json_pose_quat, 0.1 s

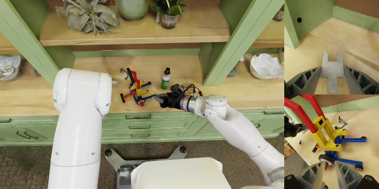R 469 -39 99, 50 72 -49, 60 -69 -40, 20. L 580 338 45, 76 31 -57, 46 -88 13, 38. Camera 85 53 809, 50 -2 -87, -5 -100 0
{"right": {"position": [0.469, -0.039, 0.099], "rotation": [0.335, -0.837, -0.208, -0.380], "gripper": 0.020}, "left": {"position": [0.580, 0.338, 0.045], "rotation": [0.053, -0.852, -0.240, -0.462], "gripper": 0.038}}

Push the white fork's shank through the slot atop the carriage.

{"right": {"position": [0.475, -0.051, 0.101], "rotation": [0.323, -0.826, -0.251, -0.389]}, "left": {"position": [0.559, 0.317, 0.047], "rotation": [0.036, -0.848, -0.284, -0.445], "gripper": 0.000}}
